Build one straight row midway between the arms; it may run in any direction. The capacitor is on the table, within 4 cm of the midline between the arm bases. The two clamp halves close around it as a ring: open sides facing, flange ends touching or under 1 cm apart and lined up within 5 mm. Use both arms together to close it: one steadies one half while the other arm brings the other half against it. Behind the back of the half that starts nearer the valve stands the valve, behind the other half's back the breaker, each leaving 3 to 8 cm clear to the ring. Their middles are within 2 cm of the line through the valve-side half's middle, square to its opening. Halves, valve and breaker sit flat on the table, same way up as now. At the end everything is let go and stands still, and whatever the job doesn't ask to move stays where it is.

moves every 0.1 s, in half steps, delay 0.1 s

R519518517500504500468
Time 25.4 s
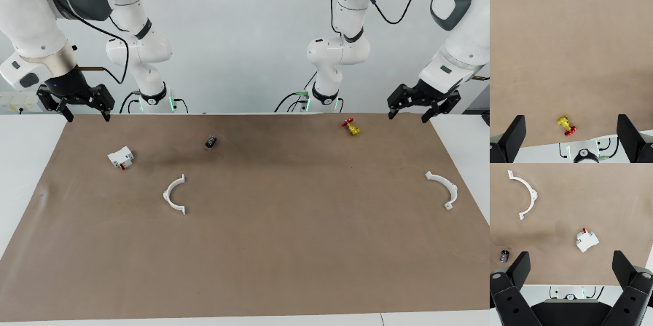C555 R409633371498600504400498494088e404586484 L616636378496599509401495509087e608588488

R539536531500506500468
R566562554498510500470
R586580575496514500485
R595588591494516498500
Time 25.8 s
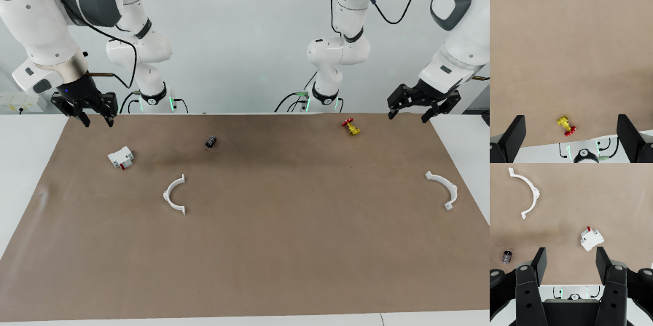C555 R418642375497600506400497499056e404585489 L616636378496599509401495509087e608588488

R597590603494516498500
R593590605494518498500
R593590603492518496500
R593592601492518496500
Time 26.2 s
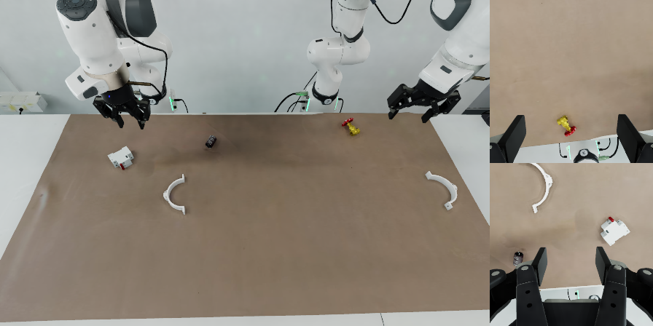C555 R431654386497600505400497506056e404584498 L616636378496599509401495509087e608588488

R593592599492518496500
R591592597494518496500
R591590595494518496500
R591588593494520496500
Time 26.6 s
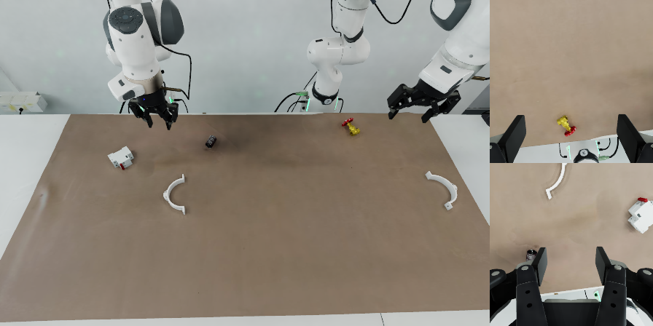C555 R445668399497600504401497514056e403584506 L616636378496599509401495509087e608588488

R591588591494520496500
R589588591492520496500
R589586591492518496500
R587588589494518496500
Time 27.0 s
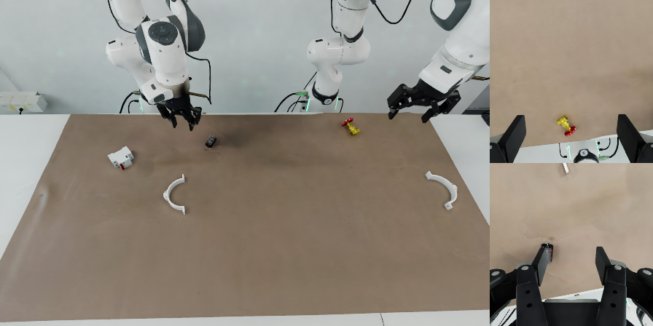C555 R460682411498600503403497523056e404584510 L616636378496599509401495509087e608588488

R585588587494518496500
R576590576494518496500
R566596566494518496500
R547590546496516496500
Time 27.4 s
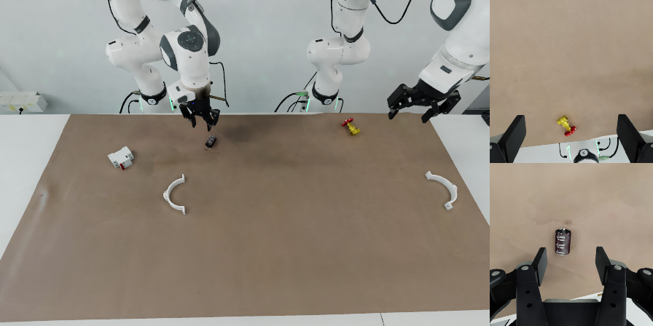C555 R472697424498600500405498531056e406584510 L616636378496599509401495509087e608588488

R533584527498514496500
R520566513500510496500
R514552504500508496500
R512532502500506496500
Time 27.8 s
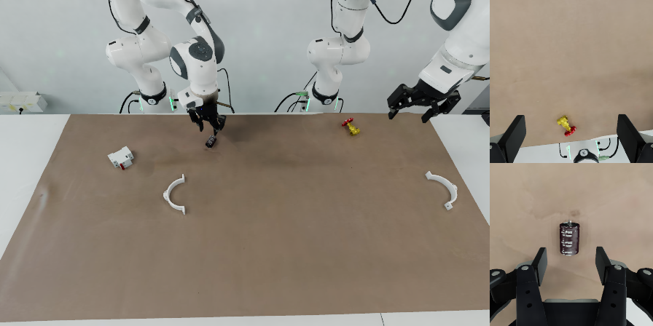C555 R474706426498600500406498535056e408584508 L616636378496599509401495509087e608588488

R510518502
R510508502
R508504502
R508504502
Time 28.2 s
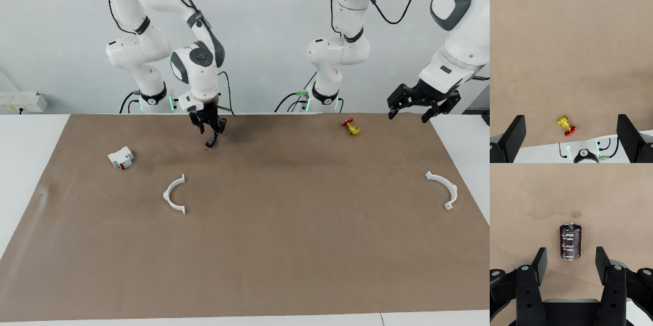C555 R474708426499600500406498535056e409584506 L616636378496599509401495509087e608588488

R508504502
R506504504
R504502504
hold
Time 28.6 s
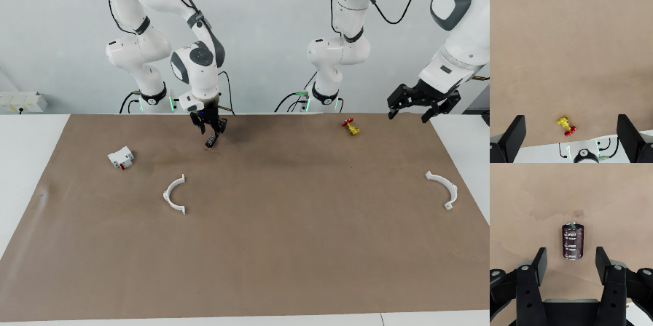C555 R475708427500600500407500536056e409584506 L616636378496599509401495509087e608588488

hold
hold
hold
R498520500
R496544502
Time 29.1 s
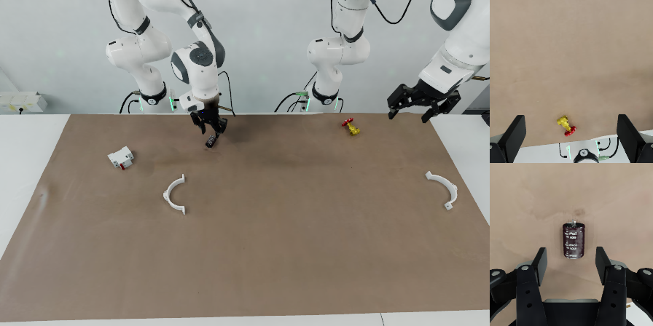C555 R476709427500600499407500537056e410584505 L616636378496599509401495509087e608588488

R496558502
R496564502
R498554498
R500542494
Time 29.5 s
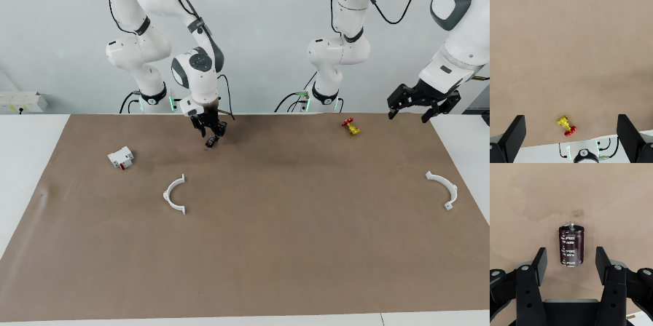C555 R475717428501600500407501537056e411584502 L616636378496599509401495509087e608588488

R500528492
R498520492
R498512492500496502495
R498508492500496502495
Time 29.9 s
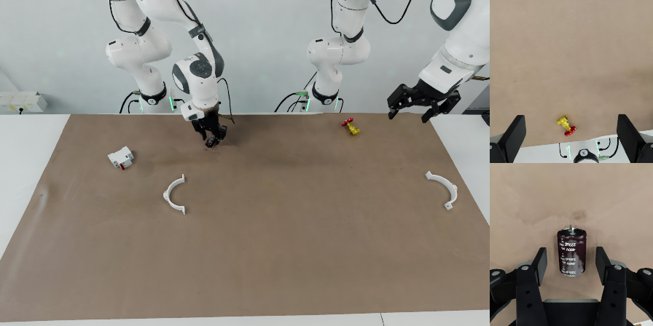C555 R475719428501600500407501537056e412584499 L616636378496599509401495509087e608588488

R496506492500496504492
R496506492
R496506492498496504492
R496506492498496504495
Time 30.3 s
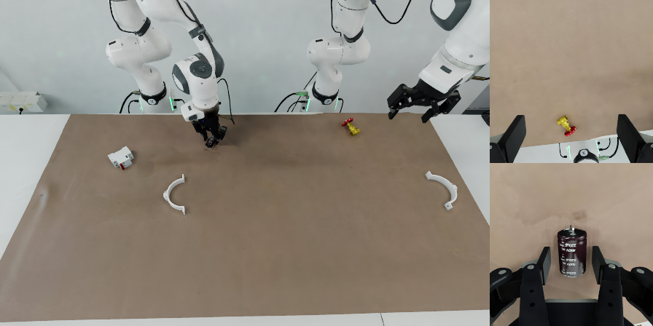C555 R475720428501600500407501537048e412584499 L616636378496599509401495509087e608588488

R498506492498496502491
R498504494500498502495
R500502496500500502460
R502500496500500500461
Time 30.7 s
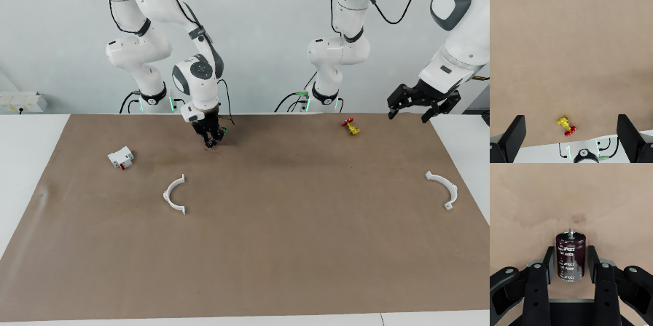C555 R475721427500600500407500536038e413584498 L616636378496599509401495509087e608588488

R504498496500500500462
R504498498500500500470
R504498498500500500470
R502498500500502500470
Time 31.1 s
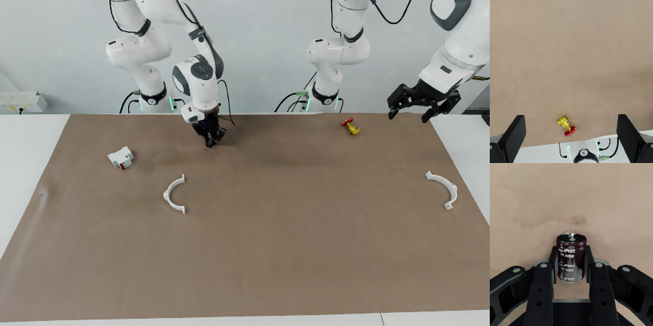C555 R475721427500600500407500536030e413584498 L616636378496599509401495509087e608588488

hold
hold
hold
hold
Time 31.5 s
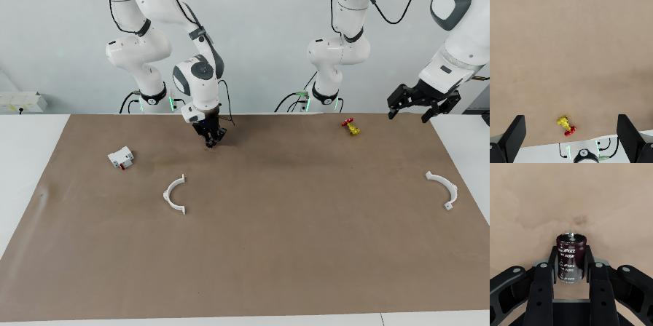C555 R475720427500600499407501536030e413584498 L616636378496599509401495509087e608588488

R500484500
R500468500
R498444502
R494424504
R492432508
R490448510
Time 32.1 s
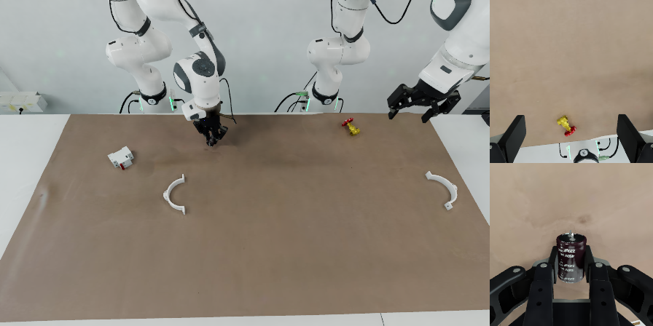C555 R476714425499600499407500536030e412584500 L616636378496599509401495509087e608588488

R488470512
R490484514
R490490514
R492492514
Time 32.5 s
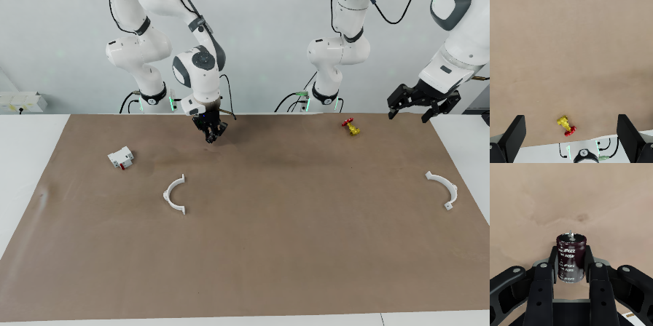C555 R476711426499600499407499537030e410584503 L616636378496599509401495509087e608588488

R494492510
R496494508
R498496506
R500500506
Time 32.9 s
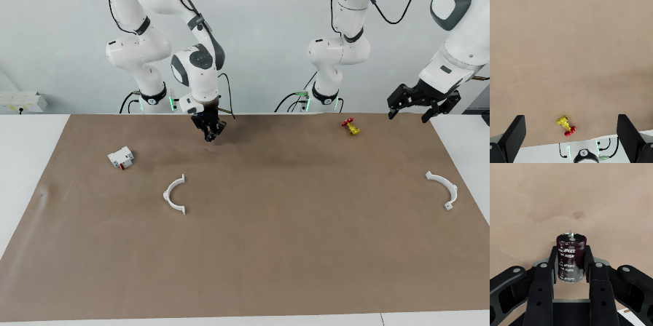C555 R475710427500600500407500537030e410584505 L616636378496599509401495509087e608588488

hold
hold
hold
hold
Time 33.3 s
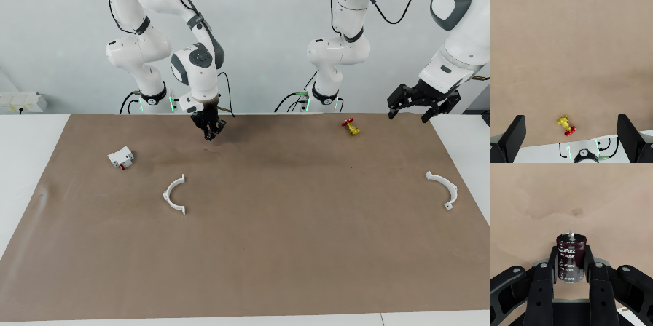C555 R476710426501600499407501536030e410584503 L616636378496599509401495509087e608588488

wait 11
R521494471
R538488443
R563484406
R578486378
R585494359
R589504353506502506490
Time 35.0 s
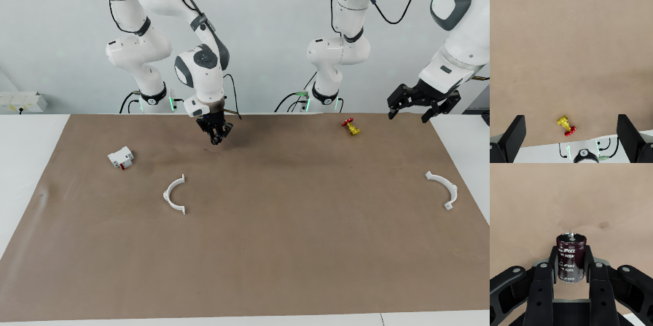C555 R485705414503600497406504535030e414585494 L616636378496599509401495509087e608588488

R591510351506504506490
R593512351504504508490
R591516351504504508490
R593516353502504508490
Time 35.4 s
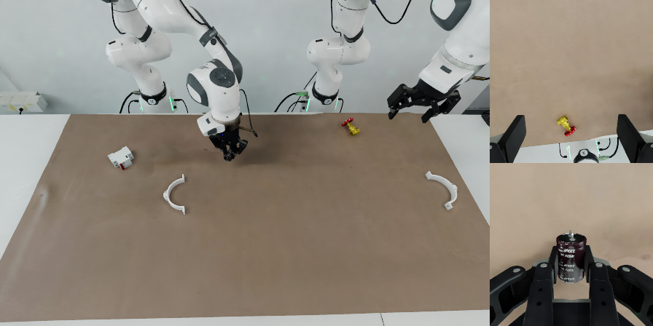C555 R498706394503600499406503534030e421592474 L616636378496599509401495509087e608588488

R582528369502506506490
R572542382500506506490
R551554414500506508490
R532558439500504508490
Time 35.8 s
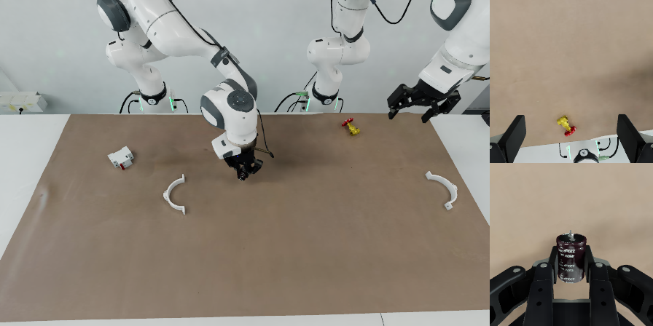C555 R511712377504600500406503534030e429603458 L616636378496599509401495509087e608588488

R515550462500504508490
R503538476498504508490
R497524482496504508490
R495516484494506508490
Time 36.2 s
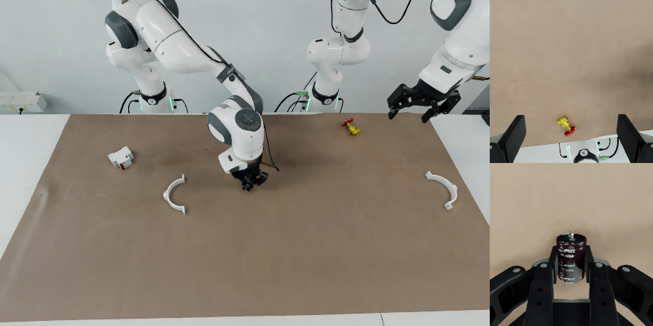C555 R512719376503600502406502534030e432608452 L616636378496599509401495509087e608588488

R497512484494506506490
R497510482494504506490
R497508482494504506490
R497506482494504504490
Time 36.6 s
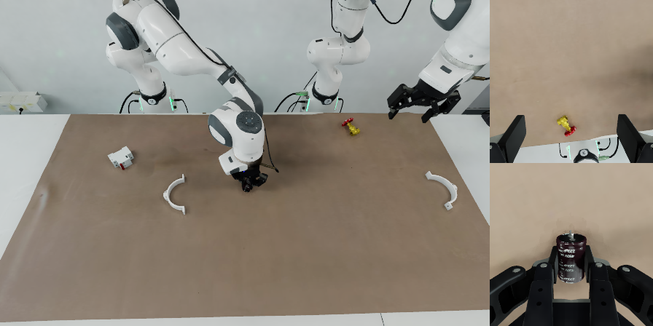C555 R512720376502600503406501534030e432608452 L616636378496599509401495509087e608588488

R499504482494504504490
R499502482494504504490
R499502482494504504490
R501502484494504504490
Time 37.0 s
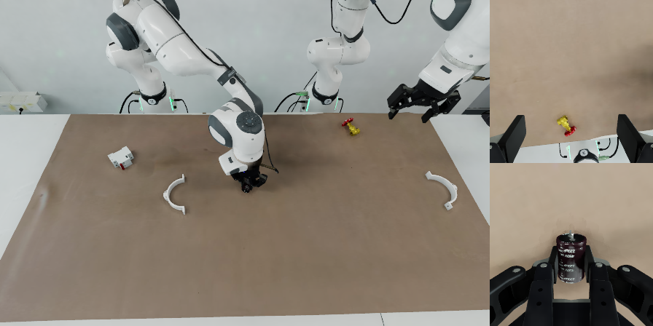C555 R512720375501600501406500535030e433609452 L616636378496599509401495509087e608588488

R502502488
R502502494
hold
hold
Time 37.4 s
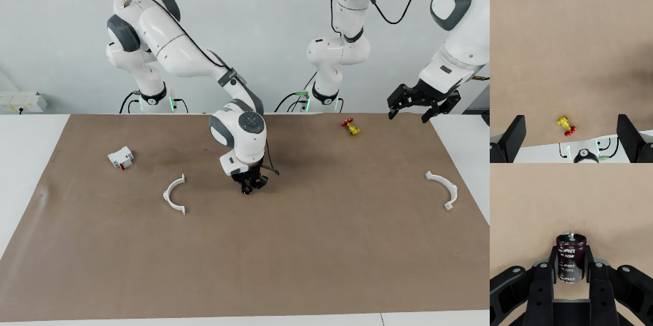C555 R512721374500600499407500536030e433609451 L616636378496599509401495509087e608588488

hold
hold
hold
R498500502500500500524
R498500502500500500524
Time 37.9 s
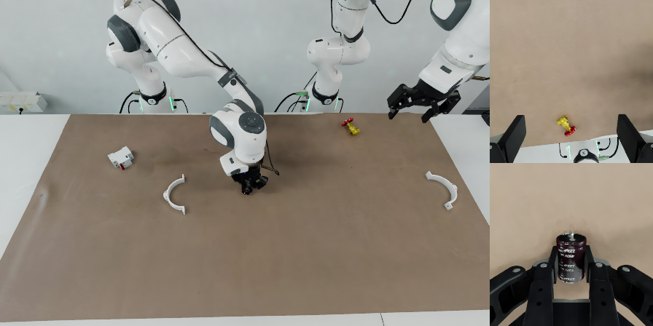C555 R512721373500600499407500536033e433610451 L616636378496599509401495509087e608588488

R498500502500500500524
R498500502500500500516
hold
hold
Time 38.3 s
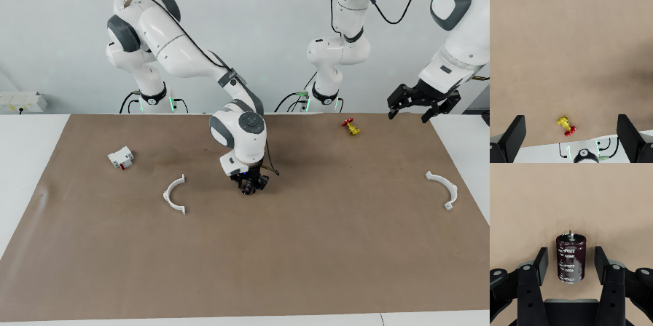C555 R512721373500600499407500536053e433609451 L616636378496599509401495509087e608588488

hold
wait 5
R498468502 L526520495496504500460
R498436502 L554540490492508500460
R488402500496486502487 L591568485486516500460
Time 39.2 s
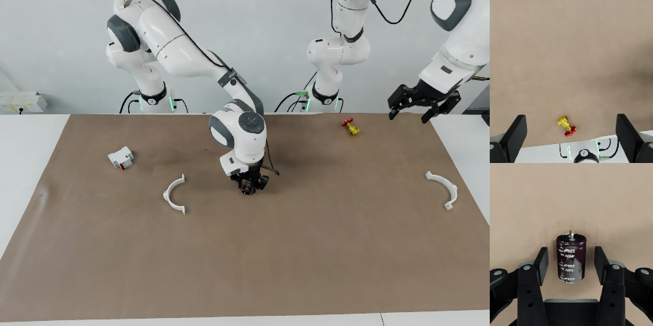C555 R512718373500600498407501536053e432608453 L620639376496600507401495511062e608588488

R478378499494472504487 L617588486482520501470
R452382498492458506488 L626596490478522501486
R432398494490452506500 L626598494478522501494
R404432489488448506500 L618594498476524503500
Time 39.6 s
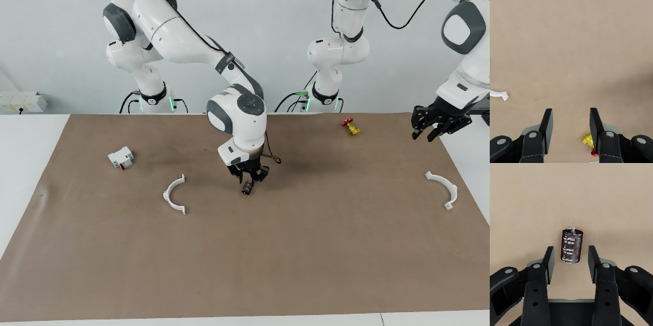C555 R508701370500600491402502519040e428602458 L641653371497600498402497522040e611588488

R386460488488446506500 L610590498476524507500
R382482488486446504500 L606588493476524509500
R382494488484444501500 L608590489476522509500
R384498490484444501500 L613592484476522509500
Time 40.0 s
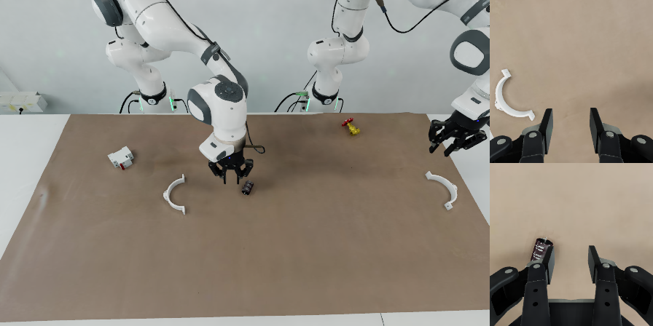C555 R492698365502599484400501493040e421596464 L659667371493599488406498534040e614588487

R386496492484444499500 L615596478476522509500
R388494494484446497500 L617598472476522509500
R392494497486446496500 L619598470476522507500
R394492497486446494500 L621598468478522507500
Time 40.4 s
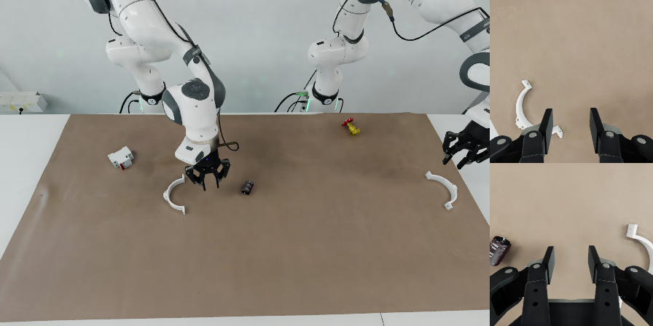C555 R477698360507597477405500469040e416592469 L675680369487597479410498543040e619591481

R394492495486446494500 L623596466478522507500
R396494493486448492500 L615594462478522507500
R396498493486448492500 L607598459478522507500
R400510491488448490500 L579590463482518507500
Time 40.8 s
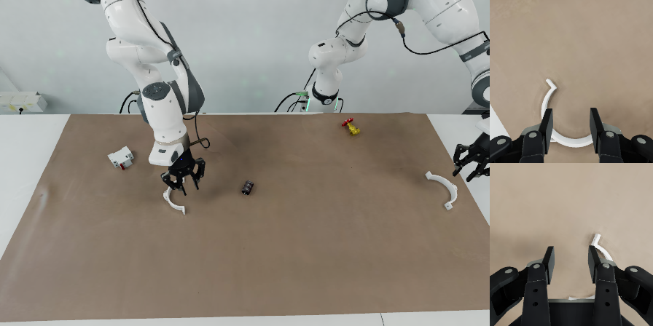C555 R459699357519594473418500442040e410589473 L693698368479593471416498554040e628598470

R404520489488448490500 L551582464484516505500
R430534494488454490500 L525560467488510504500
R454546497490458490500 L511540470490508502500
R484548499492470492500 L505516476492504502500
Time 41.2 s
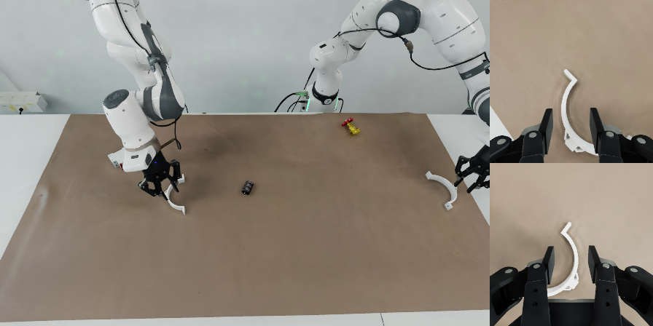C555 R446703355529592473434499425040e408589473 L698709366475592469419498559040e633604464

R504548500496478492500 L503500480492502500500
R514534498498486494500 L505492482492500500500
R518518499498492494500 L507492484492500500500
R516506497498494494500 L505492484492500500500
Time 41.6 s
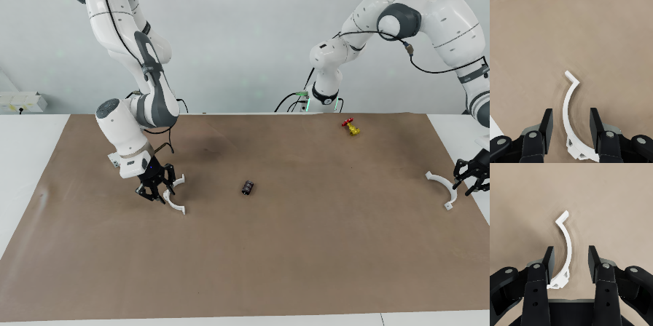C555 R446708356531592474438499422040e407590471 L698710365475592469419498559040e634605463

R514500496498496494500 L505492484492500500500
R512498498498496494500 L504494488
R512498498500496494500 L502496492
R510500498 L502498496
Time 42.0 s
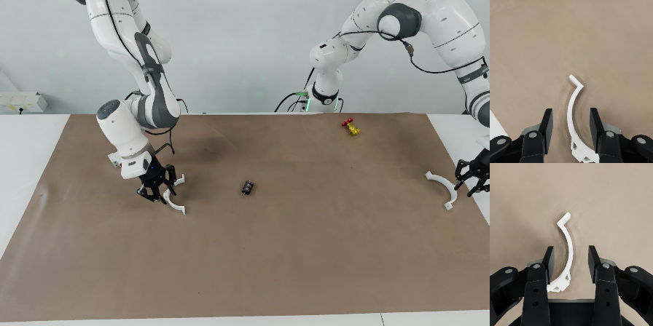C555 R447708356533591474439499421040e407590470 L698709364475591466419500559040e634605463

R506500498
R504502498
R504502496
R504500496
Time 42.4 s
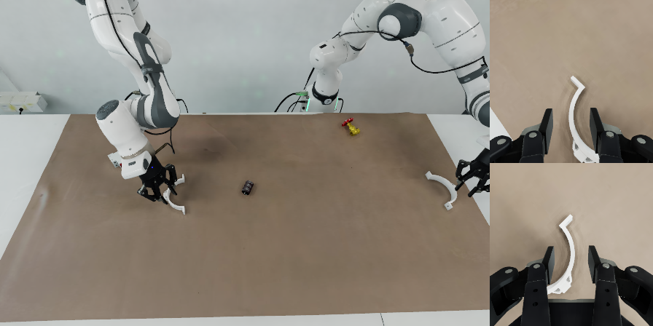C555 R447708356534591474440500420040e407590470 L698708363475590465419500559040e634605463

R504500496
hold
hold
hold
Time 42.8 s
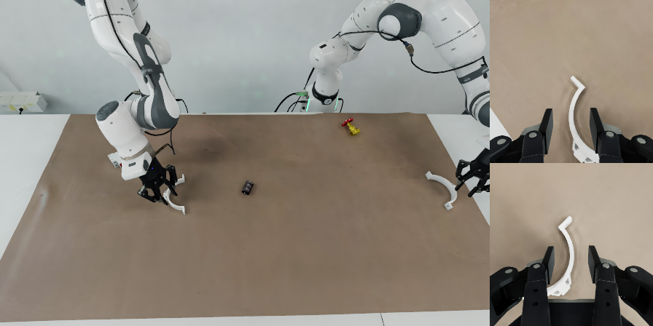C555 R448708355534591474440500420040e407591469 L698708363475590465419500559040e634605463

hold
hold
hold
hold
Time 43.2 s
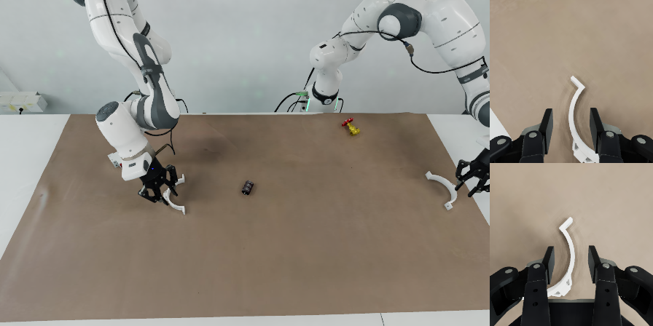C555 R448708355534591475440501420040e407591469 L698709363475591466419500559040e634605463

R496520502 L500524500
R496542500 L500546502
R496556500 L500558502
R496562498 L498564504
R496552494 L496550506
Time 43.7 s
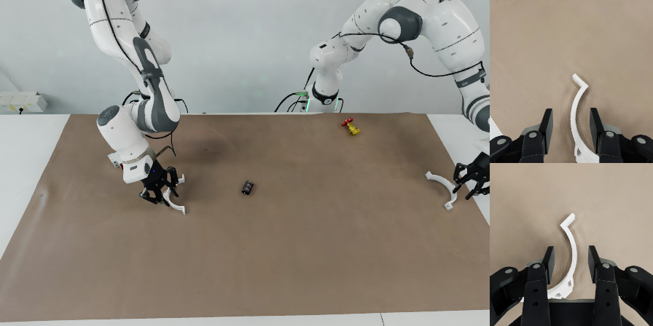C555 R447715356535591477440502420040e406592466 L699716363475591466419500559040e635607461

R498540494494502502500 L496536506
R500524496494502502500 L496520506
R502514496494502502500 L496510506
R502506498494502502494 L496502506500500500494
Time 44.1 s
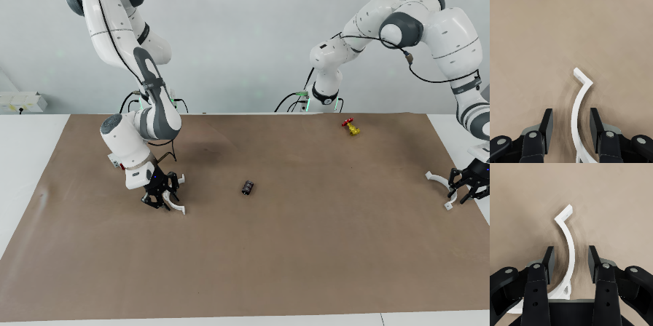C555 R447719355534591477440502420040e406594463 L699720363475591466419500559040e636609459

R500502498494502502494 L494500506500500500494
R500502498496502502488 L494500506500500500489
R500502498496502502494 L494500506500500500494
R500504500496502502488 L494500506500500500489
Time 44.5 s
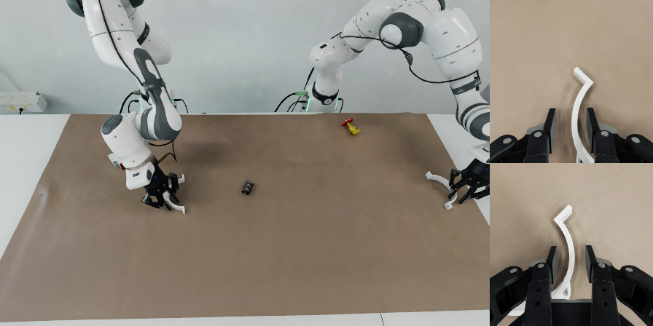C555 R447719355534591476440501420028e406594462 L699720363475591466419500559028e636609459

R500504500496502500494 L494500506500500500494
R502506504498500500489 L496502506502500500489
R500504504498500500494 L496500506502500500494
R500502504500500502478 L496500506500500500478
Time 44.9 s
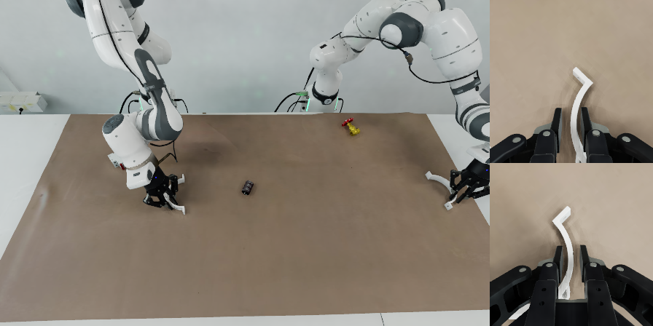C555 R448720355534591475439500421016e406594462 L699721363475591466419500559016e636609459

R498500502500500500483 L496498504500500500483
R498500502500500500484 L498498504500500500485
R498500502500500500493 L498496504500500500492
R498500502500500500493 L498496504500500500492
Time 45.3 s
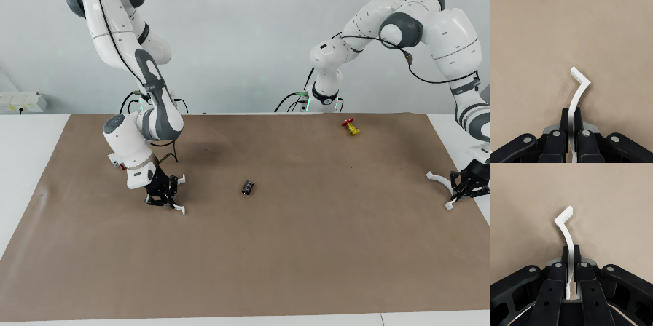C555 R448720355534590474439500421007e406594462 L698721363475591466419500559008e636609459

R498500502500500500493 L498496504500500500492
L498496502
hold
hold
hold
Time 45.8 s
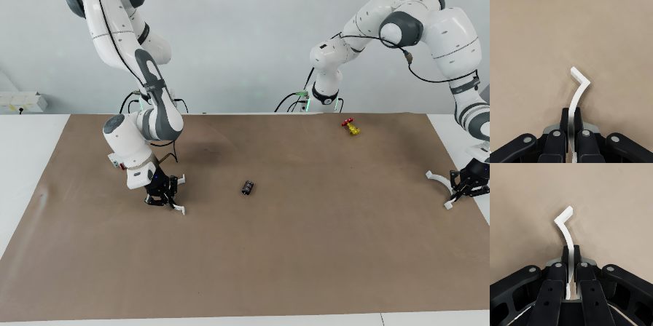C555 R448720355534590474439500421007e406594462 L698721364475591466419500559008e636608460

R498484502 L500486500
R498470502 L500472500
R498444502 L500448500
R498420502 L500430502
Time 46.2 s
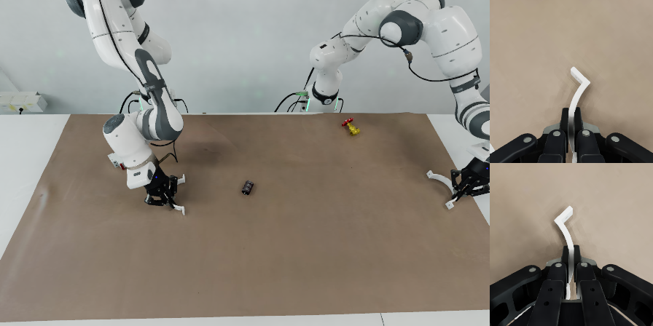C555 R448719354534590474439500421007e406594463 L698718363476590464419502559008e636607461

R498430506 L498444506
R496446506 L498464510506500502492
R494470506 L502488514510500502492
R492486508506502502493 L502504514510500502492
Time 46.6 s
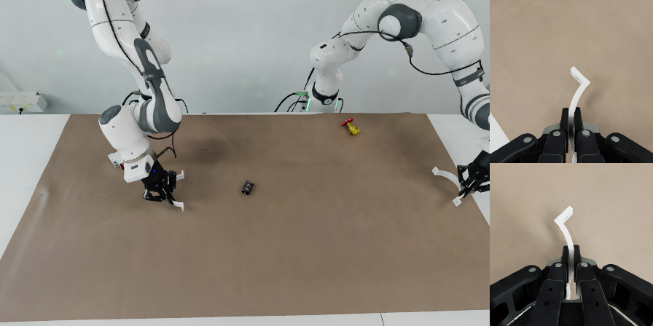C555 R448711354535590472440498420007e407592467 L698710362475589462420503560008e634605463

R492494508506502502493 L504508514510498502492
R492494506506502502493 L504508512510498500492
R494492504 L506506510508498500492
R496490502 L504504504
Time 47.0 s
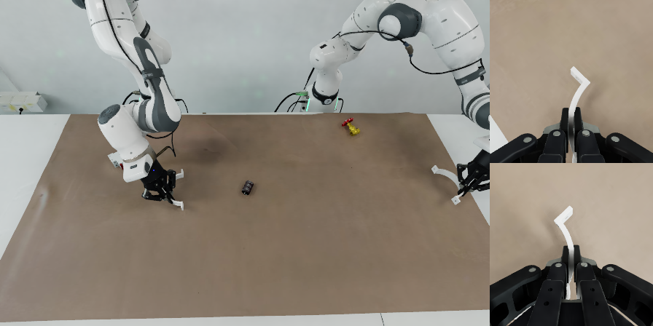C555 R447711355534590474440500420007e407591468 L698711364475590465419501559008e634605463

R500490500
R502494498 L502500494
R502498498 L502500492
L502500492
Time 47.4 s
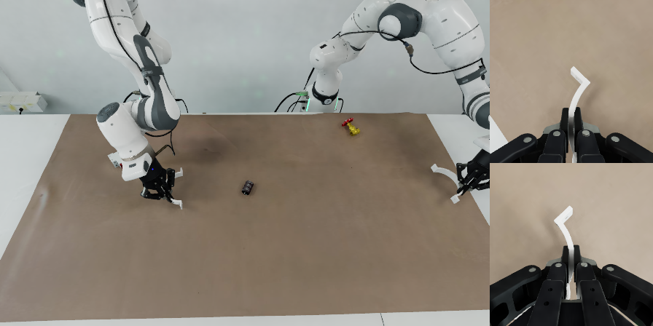C555 R447710355534591474440500420007e407591469 L698711364475591466419500559008e634605463

L502500494
L502502494
L504502496
L504504498
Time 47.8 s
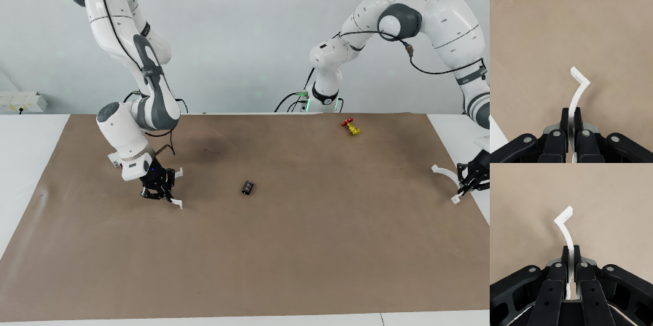C555 R447710355534591474440500420007e407591469 L698710364475591466419500559008e634605463

L502502498
hold
hold
hold
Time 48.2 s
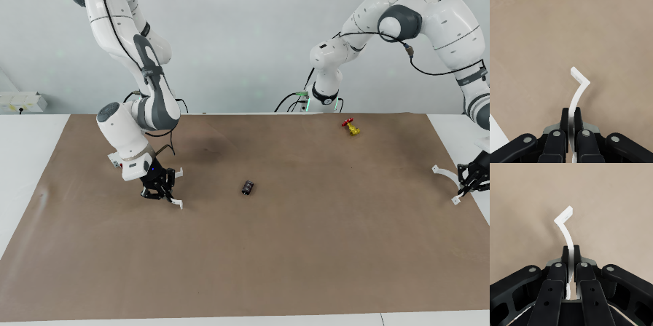C555 R447710355534591475440500420007e407591469 L698711363475591466419500559008e634605462

hold
hold
hold
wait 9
R528492503 L468496501
